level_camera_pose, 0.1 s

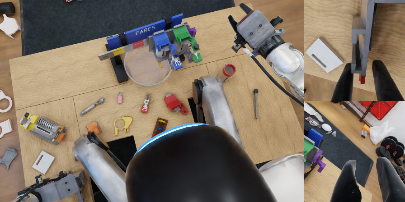R 199 476 314, -42 29 86, 67 -54 51, 24. L -309 736 -92, -7 98 21, 33 22 -92, 25. Camera 942, 0 97 22, 100 0 0
R550619328458529586567446551024 L423684227493598521533522408025

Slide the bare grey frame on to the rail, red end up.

L423684227493597521532522408000
